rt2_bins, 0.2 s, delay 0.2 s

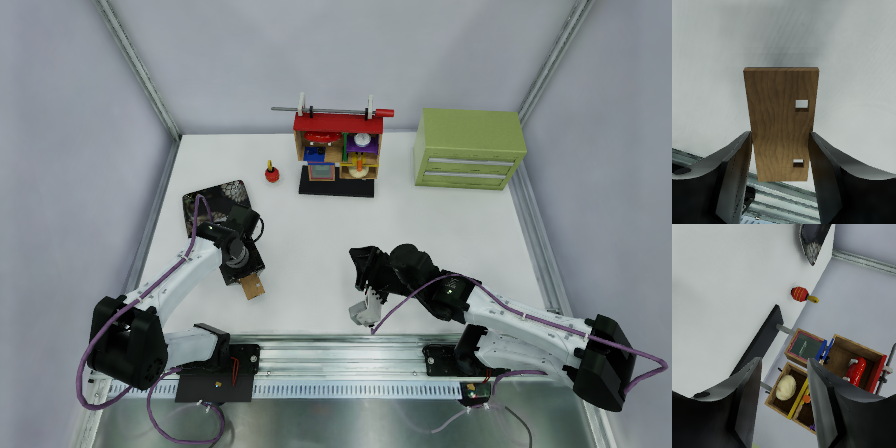R 193 -34 177, 37 78 -50, 15 48 86, 40. L 198 247 75, 26 12 -96, 46 -89 1, 47. Camera -174 2 951, 51 1 -86, 1 -100 -1

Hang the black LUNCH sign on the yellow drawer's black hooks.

0 128 128 129 128 128 128 141 129 120 131 125 122 100 250
